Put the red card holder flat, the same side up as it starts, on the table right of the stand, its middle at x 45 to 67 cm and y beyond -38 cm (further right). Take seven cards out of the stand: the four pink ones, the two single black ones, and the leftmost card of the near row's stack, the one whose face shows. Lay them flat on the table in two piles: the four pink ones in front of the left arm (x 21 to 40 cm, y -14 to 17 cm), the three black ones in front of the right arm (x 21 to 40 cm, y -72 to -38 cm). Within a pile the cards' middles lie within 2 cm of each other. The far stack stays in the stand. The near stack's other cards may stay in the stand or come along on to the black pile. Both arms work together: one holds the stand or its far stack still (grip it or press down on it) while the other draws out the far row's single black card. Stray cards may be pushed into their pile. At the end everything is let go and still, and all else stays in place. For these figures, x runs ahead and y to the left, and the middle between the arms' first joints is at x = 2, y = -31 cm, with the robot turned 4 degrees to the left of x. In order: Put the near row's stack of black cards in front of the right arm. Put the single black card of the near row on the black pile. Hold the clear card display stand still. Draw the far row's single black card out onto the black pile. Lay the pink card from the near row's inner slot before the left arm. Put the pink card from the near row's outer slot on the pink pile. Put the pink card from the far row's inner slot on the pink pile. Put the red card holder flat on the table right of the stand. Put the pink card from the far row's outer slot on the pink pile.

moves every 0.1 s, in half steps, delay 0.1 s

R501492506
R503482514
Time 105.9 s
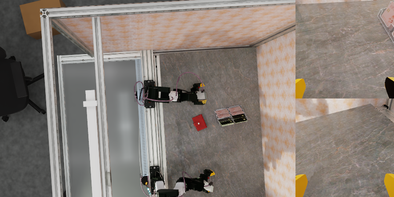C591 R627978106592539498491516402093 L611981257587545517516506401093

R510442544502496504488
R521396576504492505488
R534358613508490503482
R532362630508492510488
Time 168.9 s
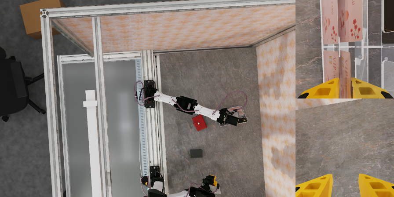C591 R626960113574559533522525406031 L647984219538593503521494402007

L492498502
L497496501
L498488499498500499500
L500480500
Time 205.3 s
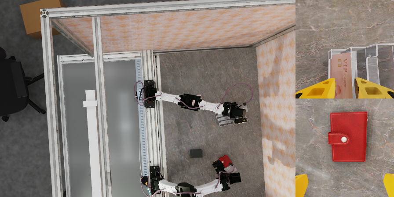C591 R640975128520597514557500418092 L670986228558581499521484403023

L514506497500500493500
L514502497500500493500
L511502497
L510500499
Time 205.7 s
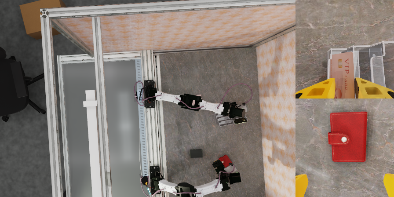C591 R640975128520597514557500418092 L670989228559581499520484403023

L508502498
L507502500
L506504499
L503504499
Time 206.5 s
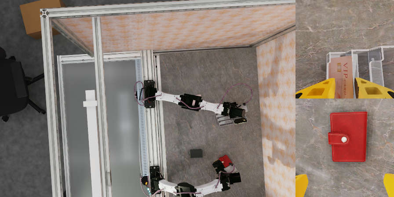C591 R640975128519597514557500418092 L671989228560580499520483404023

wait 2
L502500501503502499500
L504498505507504500500
L508494510512502496500
L512488515514500492500
L510488518515500495500
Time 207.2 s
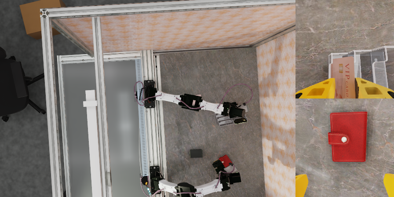C591 R640975128519597514557500418092 L671989229560580500520486403023

L506490518514500497500
L496498514512502503500
L490502513510502506500
L490502508506500506495
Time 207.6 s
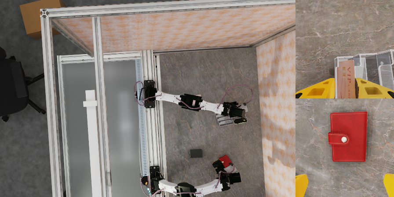C591 R640975128519597514557500418092 L672989231562578506519492402023

L489502507503500507495
L490502505503500507491
L490502505503500507494
L490502505503500507485
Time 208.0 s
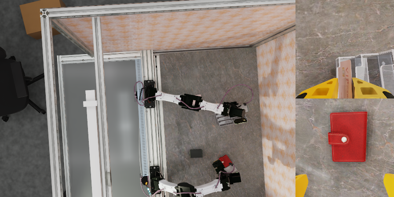C591 R640975128519597514557500418092 L672989231562578506519493402016

L491502504501500506488
L492500502
L493498503
L493490503
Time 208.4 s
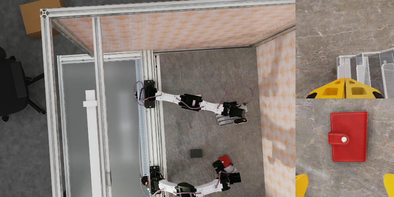C591 R640975128519597514557500418092 L671989231561579507519494402000

L493482503499500502500
L497450501499500494500
L501418498497500489500
L503398499496500483500
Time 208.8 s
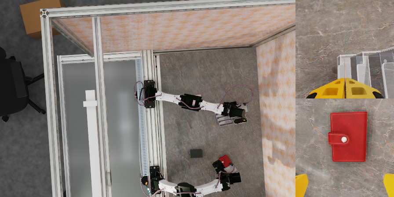C591 R640975128519597514557500418092 L671989231561579507519494402000

L506378499496500479500
L511372497495500478500
L513378498495500478500
L499372502491500480500
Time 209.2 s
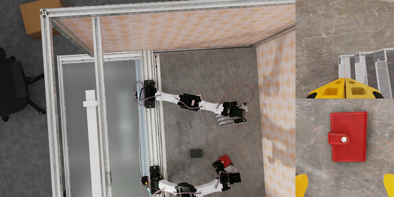C591 R640975128519597514557500418092 L670984232561579507519494402000

L483360504487500480500
L443360512473500479500
L406374519460502480500
L379402529447500479500
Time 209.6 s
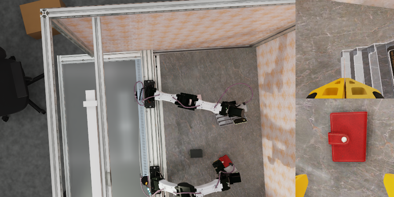C591 R640975128519597514557500418092 L662975233560580505518492402000

L382416531439500474500
L381424525433500471500
L385424516433502468500
L384424508432504465500
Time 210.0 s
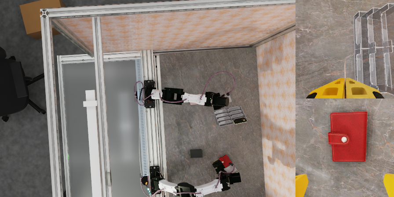C591 R640975128519597514557500418092 L638972241558581491522474406000

L384428508432504465500
L387456508434506466500
L390484507437508468500
L418522496448510470500
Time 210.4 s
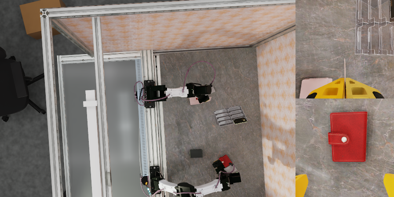C591 R640975128519597514557500418092 L614971247563573472525447419000

L445542490460512470500
L487536483472512469500
L514528485482512468500
L528500489489510468500
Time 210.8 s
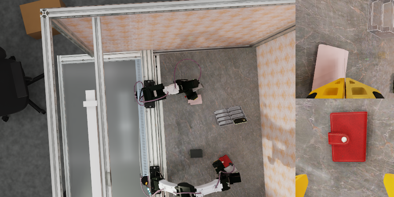C591 R640975128519597514557500418092 L597986249563566459526432432000

L530478493494506468500
L521470496495504474500
L517470496495504478500
L513470494494504482500
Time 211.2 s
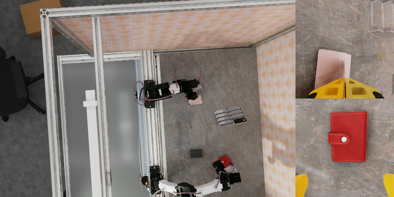C591 R640975128519597514557500418092 L599991248566561456520429432000

L510472495493504484500
L509474494493504484500
L509474494493504484500
L508476495494504487500
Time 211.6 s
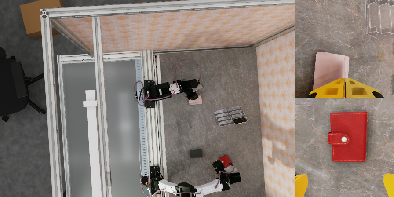C591 R640975128519597514557500418092 L600990248567559455518428433000

L507480497496502491500
L506484499498502492500
L503490499
L502494501
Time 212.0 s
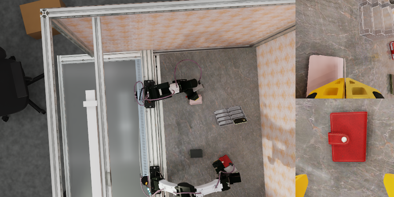C591 R640975128519597514557500418092 L601988247569555453514426434000

L502496501
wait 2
L503502502
L506506501
L511518502
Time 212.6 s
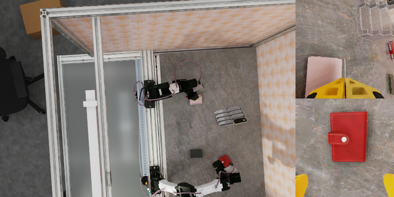C591 R640975128519597514557500418092 L601987247570554453513426434000

L512532503
L509538501
L504530500
L503516499502500501518
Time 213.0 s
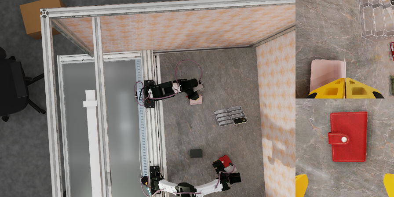C591 R640975128519597514557500418092 L602990248570554453513426434000

L501514498501500503518
L499516497500500504513
L498518499
L497512505
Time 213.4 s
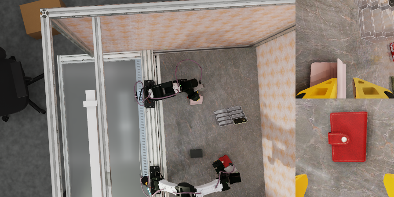C591 R640975128519597514557500418092 L603990248571552453511426434018

L494504513500500507500
L492478532
L488454549
L495420553
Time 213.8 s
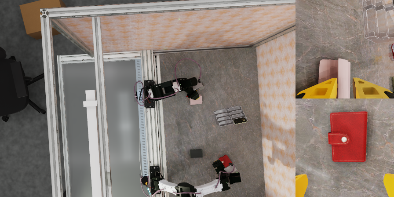C591 R640975128519597514557500418092 L602991250570554454515425435018

L496406545502508501500
L488412530500510504500
L481422523496510510500
L478448510495508511500
